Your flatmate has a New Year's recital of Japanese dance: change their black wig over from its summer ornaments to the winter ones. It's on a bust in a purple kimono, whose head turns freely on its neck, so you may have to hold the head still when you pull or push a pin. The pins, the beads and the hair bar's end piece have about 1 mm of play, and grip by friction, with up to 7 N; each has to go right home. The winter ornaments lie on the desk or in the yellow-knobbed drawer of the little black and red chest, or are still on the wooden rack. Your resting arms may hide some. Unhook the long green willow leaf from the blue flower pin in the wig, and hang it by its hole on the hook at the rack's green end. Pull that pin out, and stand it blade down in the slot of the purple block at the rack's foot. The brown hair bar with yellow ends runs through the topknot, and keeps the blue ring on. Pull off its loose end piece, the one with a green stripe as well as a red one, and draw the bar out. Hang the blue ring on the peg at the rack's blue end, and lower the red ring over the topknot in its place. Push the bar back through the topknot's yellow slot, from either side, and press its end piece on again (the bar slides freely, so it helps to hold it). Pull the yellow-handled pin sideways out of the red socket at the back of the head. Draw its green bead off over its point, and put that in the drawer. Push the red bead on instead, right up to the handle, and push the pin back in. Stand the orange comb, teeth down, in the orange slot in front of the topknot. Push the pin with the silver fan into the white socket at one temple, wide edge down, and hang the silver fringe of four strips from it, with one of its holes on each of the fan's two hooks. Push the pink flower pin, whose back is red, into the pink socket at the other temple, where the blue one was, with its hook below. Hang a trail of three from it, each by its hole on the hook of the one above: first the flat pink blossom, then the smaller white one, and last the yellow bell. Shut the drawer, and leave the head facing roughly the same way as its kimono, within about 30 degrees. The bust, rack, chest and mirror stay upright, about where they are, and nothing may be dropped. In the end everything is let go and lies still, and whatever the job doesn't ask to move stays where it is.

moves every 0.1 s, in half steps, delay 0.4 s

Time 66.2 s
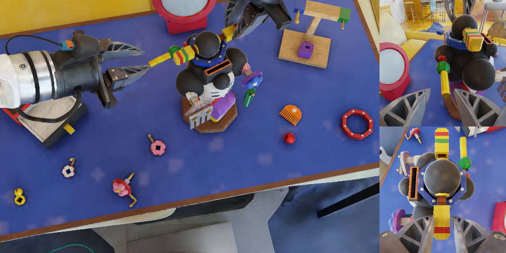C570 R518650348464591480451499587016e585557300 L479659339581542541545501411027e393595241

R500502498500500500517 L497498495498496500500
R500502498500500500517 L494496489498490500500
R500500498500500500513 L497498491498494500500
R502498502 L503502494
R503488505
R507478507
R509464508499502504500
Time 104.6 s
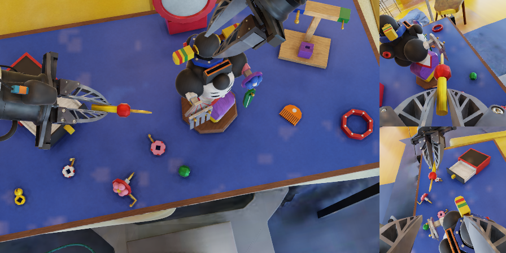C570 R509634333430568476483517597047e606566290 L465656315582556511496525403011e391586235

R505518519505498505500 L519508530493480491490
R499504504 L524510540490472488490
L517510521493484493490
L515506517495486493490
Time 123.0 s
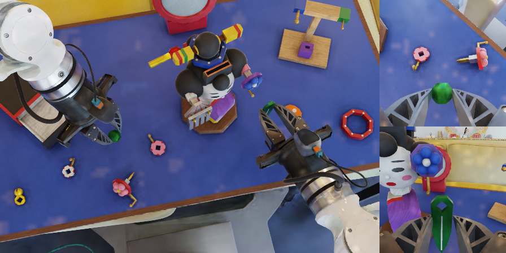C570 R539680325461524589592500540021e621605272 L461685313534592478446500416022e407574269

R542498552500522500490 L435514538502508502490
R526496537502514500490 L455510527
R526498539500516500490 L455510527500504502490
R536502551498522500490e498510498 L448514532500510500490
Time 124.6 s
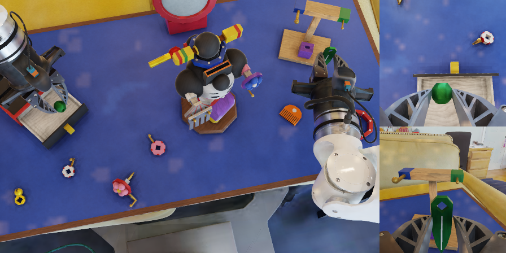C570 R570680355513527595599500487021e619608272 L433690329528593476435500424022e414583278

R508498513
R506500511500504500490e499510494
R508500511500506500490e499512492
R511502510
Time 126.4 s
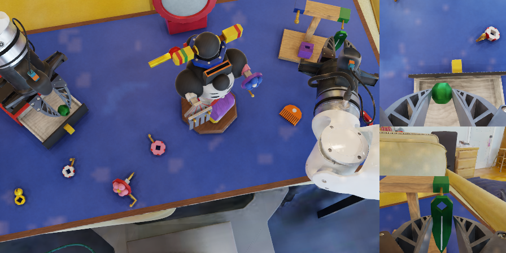C570 R576680364523528593597499477021e618611273 L433695329532591474434502425022e417589280

R499498506e502508490 L500514502
R499498506e502508490 L500510502
L500506500
hold
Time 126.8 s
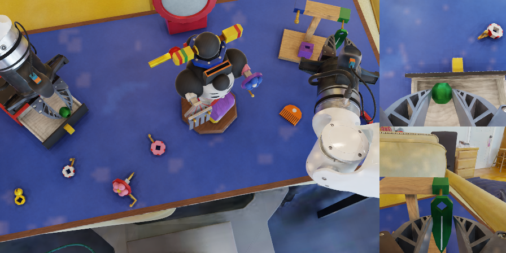C570 R576680365523528593597499477021e618611273 L433698329532591474434502425022e418591281

hold
hold
hold
hold
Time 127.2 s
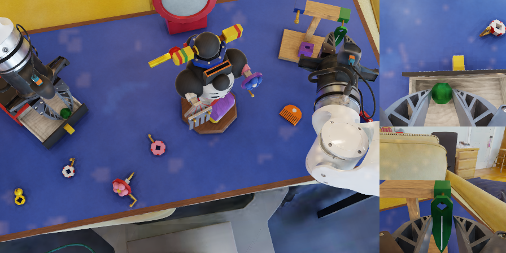C570 R576680366523527594597500477021e618612272 L433700329532591474434502425022e419592281

R503502507 L500500500500498500514
R504502513 L500500500500498500506
R504500515
R501496516
R501496518 L493486503
R501498518 L491474507
R500502512 L480458511503500505500
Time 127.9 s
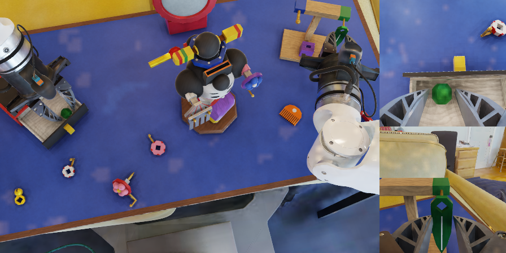C570 R577681367523528593597499477021e618612272 L433700329533591474434502425029e419592281

R499504506 L473448514509500510500
R498502502 L471456503517500519500
L477470492522500526500
L496484475522502526500
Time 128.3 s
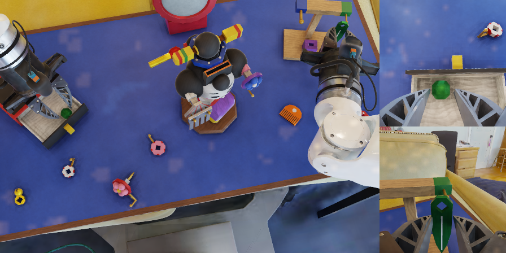C570 R578681370523528593597499477021e617612273 L432696330532591474434502425028e417589280

L511490469522502526500
L520496465522502528500
Re499510494 L524496465524500528500
Re499510492 L524496463524502526500e481484466
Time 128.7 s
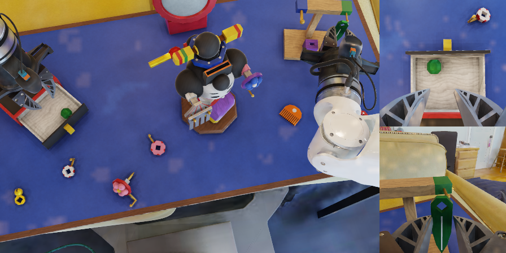C570 R578681370523528593597499477021e617612273 L425688331517598488435502424028e410577272

L522498463522502526500
L526502466522500526504
L530506466522500528500
L533516473515502521505
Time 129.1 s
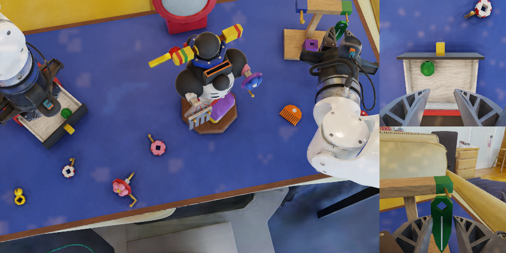C570 R577681370523528593597499477021e617613273 L427687326495600506436501424028e404569263

L530524479508504511500
L522522489507502509500
L518516491503500507500
L515512494503500505500
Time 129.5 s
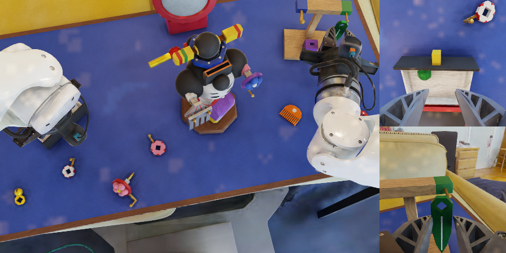C570 R577681370523528593597499477021e617613273 L432687321475594523436502423031e405568263

L513510496503500505500
L513510494503502505500
L513510496
L513512496501500504500
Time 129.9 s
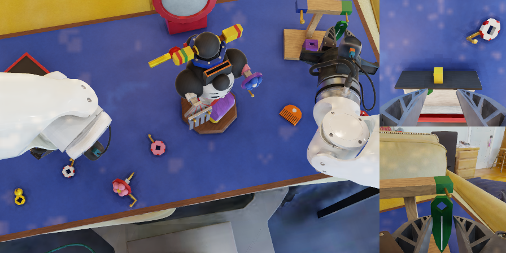C570 R577681370523528593597499477021e617613272 L436691319469591527436501423033e409570270

L508506499e515502517
hold
hold
hold
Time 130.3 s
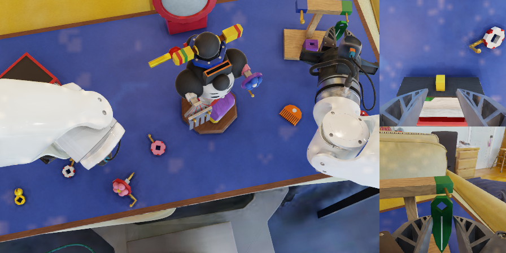C570 R577681370523528593597499477021e617613272 L438693318467590529436501423033e412572273

hold
R500496500 L488518510502500502500
R500494500 L476536520501500504500
R497494493 L473528518
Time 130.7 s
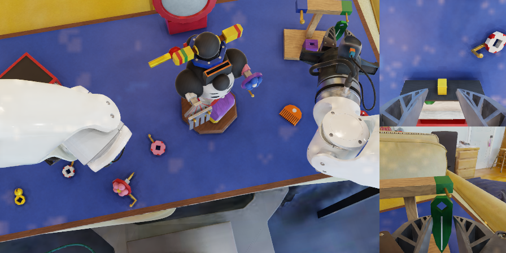C570 R577681370523528593597499477021e617613272 L439694318466589529436501423033e413572275

R496494487 L475512518
R495498483 L472502524
R495502479 L463500528
R493502479 L460498534
R493502479 L460500534
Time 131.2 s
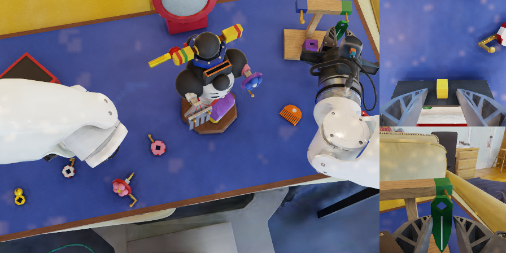C570 R577680369523527594597499477021e618613272 L435698321464588530435500424033e414575276

R495502479 L460500532
R495504479 L458498532
R496504487e502510488 L463498528e502490500
R499502494e502510488 L467498525e504490503
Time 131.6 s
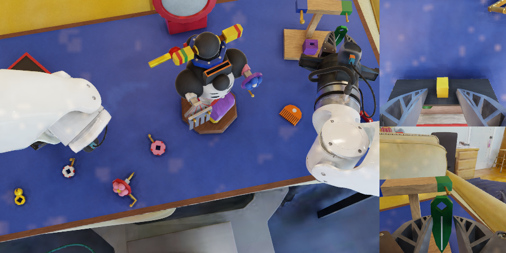C570 R576680366523527594597499477021e618613271 L428699327464589530435500424033e412574275

L474498520
L479500519
L495492503
L510484489
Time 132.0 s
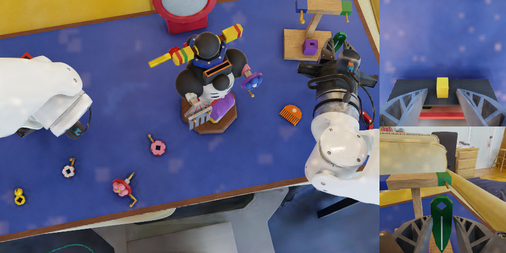C570 R575680362523528593597499477021e619613270 L421699333465589530436500424033e412574274

L517484485
L510492489
L508492491
L508492491
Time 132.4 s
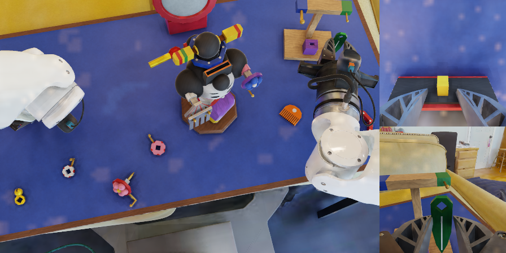C570 R576680362523528593597499477021e619614269 L419697335464588530436500423033e412573274

L510492489
L510492489
Re499510492 L510490491
Re500510490 L508492491
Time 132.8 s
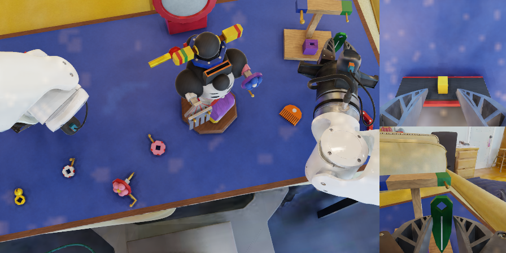C570 R575680362523528593597499477021e619614269 L421695333464588530435500424033e412571273

L505496495
hold
hold
hold
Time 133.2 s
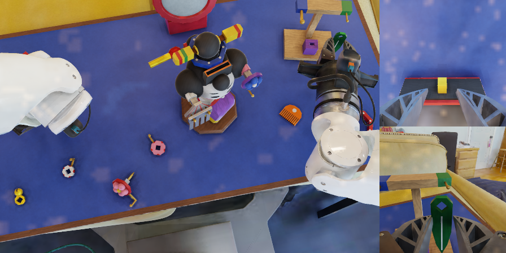C570 R575680362523528593597499477021e619614268 L423693332464588530435500424033e412570273

hold
hold
hold
hold
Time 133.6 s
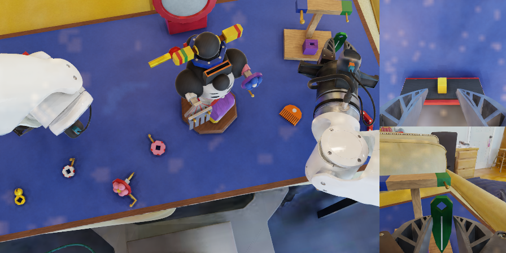C570 R576680362523528593597499477021e619614268 L423693331464588530436500424033e412570272

R503500509500496502490
R508500515500490502490
R517498519500488500490
R517498519500488498490
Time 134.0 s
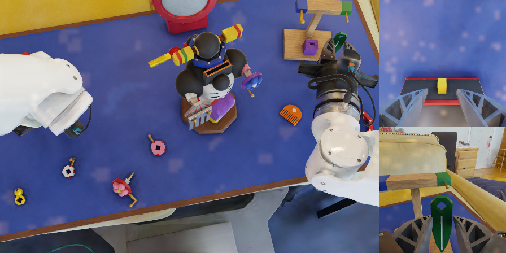C570 R576680362523528593597499477021e619614267 L423693331464588530436500424033e412570272

R515498517500490498490
R514500514500492500490
R512498512500492500490
R514498512500492500490
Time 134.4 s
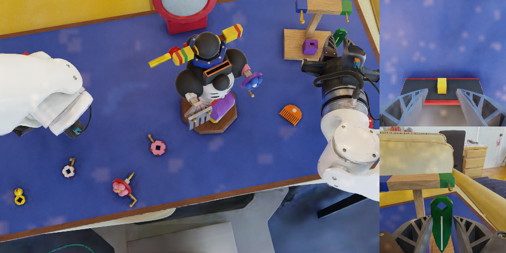C570 R576680365514528595599500485021e621611266 L423693331464588530436500423033e412570272

R514498512500492500490
R514498512500494500490
R511498508
R508498503
